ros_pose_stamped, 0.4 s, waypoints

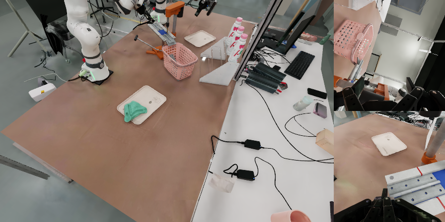R 137 99 219, 54 45 -71, 64 -76 0, 0. L 499 207 353, 1 -100 0, 34 1 94, 88. Camera 845 -1154 858, -22 54 -81, 90 44 5
right_pose: {position: {x: 0.1372, y: 0.0989, z: 0.2190}, orientation: {x: -0.868, y: -0.317, z: -0.359, w: 0.130}}
right_gripper: {position: 0.0003}
left_pose: {position: {x: 0.4987, y: 0.2067, z: 0.3530}, orientation: {x: 0.695, y: 0.127, z: -0.118, w: 0.698}}
left_gripper: {position: 0.0880}

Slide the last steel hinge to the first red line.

right_pose: {position: {x: 0.1794, y: 0.0693, z: 0.2190}, orientation: {x: -0.880, y: -0.299, z: -0.347, w: 0.128}}
right_gripper: {position: 0.0000}
left_pose: {position: {x: 0.4996, y: 0.2064, z: 0.3537}, orientation: {x: 0.695, y: 0.129, z: -0.118, w: 0.697}}
